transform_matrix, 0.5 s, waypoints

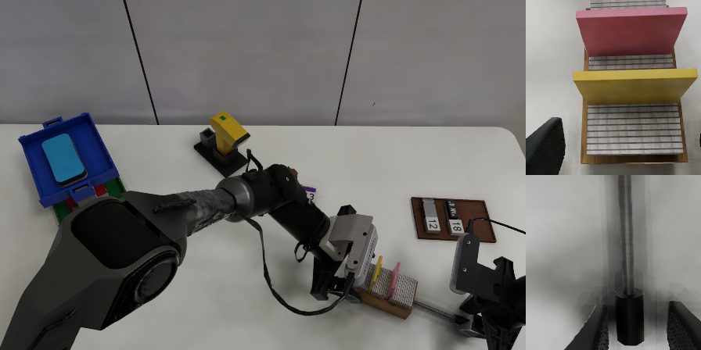R 205 -307 15, 11 22 -97, 91 -41 1, 31. L 273 -144 39, -29 -65 -71, -92 40 1, 75. Camera -2 20 688, 59 -1 -80, -2 -100 0
right matrix: 0.394 0.913 0.106 0.205 0.887 -0.408 0.218 -0.307 0.242 0.008 -0.970 0.015; gripper: 0.031
left matrix: -0.279 -0.916 -0.287 0.273 -0.650 0.401 -0.645 -0.144 0.706 0.007 -0.708 0.039; gripper: 0.075

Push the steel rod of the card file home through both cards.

right matrix: 0.389 0.916 0.096 0.203 0.891 -0.401 0.215 -0.305 0.235 0.002 -0.972 0.015; gripper: 0.000
left matrix: -0.286 -0.913 -0.290 0.272 -0.646 0.408 -0.646 -0.148 0.708 0.003 -0.706 0.037; gripper: 0.020
